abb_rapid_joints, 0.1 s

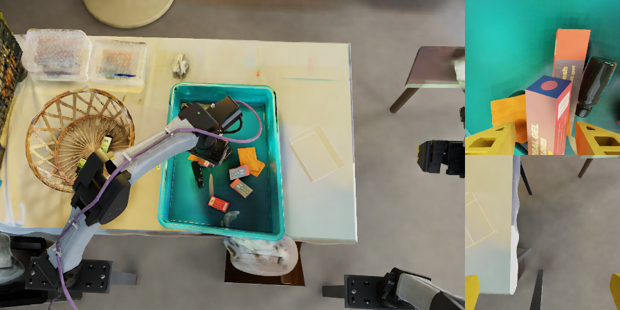R joints -12 77 97 -84 -7 -12, 274 -438 312, 44 3 -90, 3 -100 -2, 93. L joints -45 135 114 -66 -1 -23, 334 71 45, 5 -2 -100, -37 -93 0, 39. Camera -7 -13 1116, 30 2 -95, 6 -100 0
T_ROB_R: MoveAbsJ [-11.9,77.4,97.0,-83.9,-6.9,-11.9], vmax, fine, tool0;
T_ROB_R: g_MoveTo 93.0;
T_ROB_L: MoveAbsJ [-45.3,135.2,113.7,-65.6,-1.4,-23.0], vmax, fine, tool0;
T_ROB_L: g_MoveTo 39.4;

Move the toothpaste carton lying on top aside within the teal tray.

T_ROB_L: MoveAbsJ [-45.5,134.9,113.3,-65.3,-1.5,-22.7], vmax, fine, tool0;
T_ROB_L: g_MoveTo 40.2;
